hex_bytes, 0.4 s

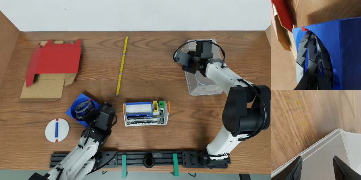R 260 738 460, -13 80 59, 31 -53 79, 40. L -247 754 188, -60 52 61, 35 85 -39, 9. Camera 820, -2 93 37, 100 2 0

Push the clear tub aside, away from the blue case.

5E98CE7CE8018017FF8F6800800800800800800FFF
